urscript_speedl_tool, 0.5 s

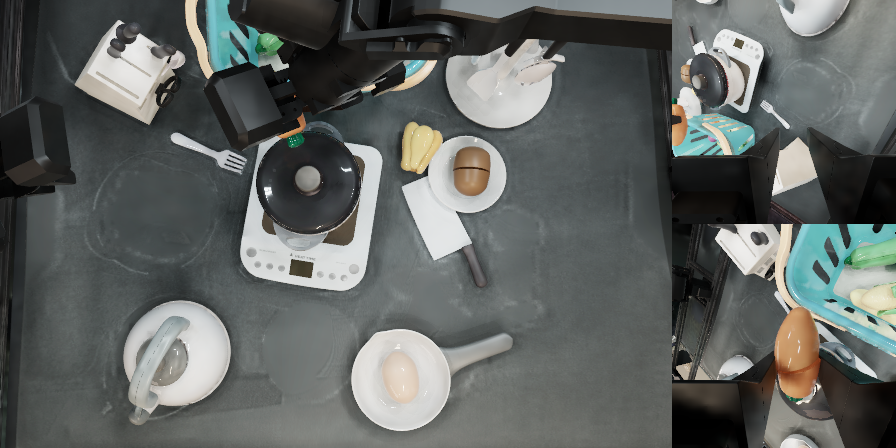R -54 531 178, -49 87 -5, 76 46 47, 31. L -268 522 106, 42 91 5, -88 42 -22, 25. Camera 706, 0 99 12, 100 0 0

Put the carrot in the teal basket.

speedl(in_tool([0.186, 0.036, -0.004, 0.11, 0.19, 0.70]), a=5) # right
rq_move(177) # right
speedl(in_tool([0.000, 0.000, 0.000, 0.00, 0.00, 0.00]), a=5) # left
rq_move(181) # left
